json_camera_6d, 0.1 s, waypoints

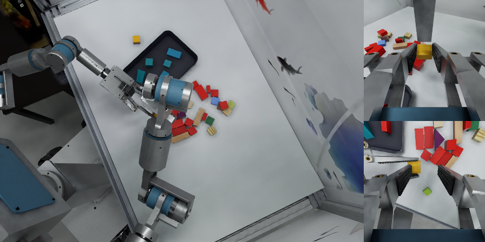R -72 -19 965, 0 17 99, 82 57 -9, 50. L -97 -31 998, 71 58 41, -58 81 -14, 28. Camera 1096, 0 -16 -99
{"right": {"position": [-0.072, -0.019, 0.965], "rotation": [0.577, -0.806, 0.137, 0.817, 0.569, -0.093], "gripper": 0.050}, "left": {"position": [-0.097, -0.031, 0.998], "rotation": [0.410, 0.139, -0.901, -0.577, 0.805, -0.138], "gripper": 0.028}}

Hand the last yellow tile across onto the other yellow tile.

{"right": {"position": [-0.070, -0.018, 0.959], "rotation": [0.574, -0.808, 0.134, 0.819, 0.567, -0.088], "gripper": 0.054}, "left": {"position": [-0.101, -0.035, 0.994], "rotation": [0.413, 0.138, -0.900, -0.578, 0.804, -0.142], "gripper": 0.000}}
